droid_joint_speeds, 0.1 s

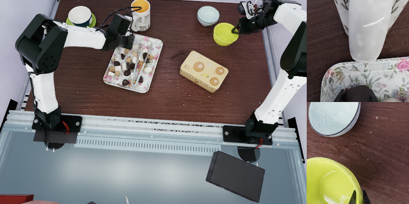R joints -3 118 92 -43 -26 -15, 478 -359 81, 35 40 -85, 34 -90 -29, 8. L joints -35 118 69 0 -13 -13, 438 144 28, 66 -18 -73, -28 -96 -2, 32. Camera -157 -6 780, 34 1 -94, 6 -100 1

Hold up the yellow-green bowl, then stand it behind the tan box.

[0.36, -0.13, -0.14, 0.16, 0.13, 0.33, 0.98, 0.02, -0.13, 0.39, -0.62, 0.18, -0.08, 0.72]
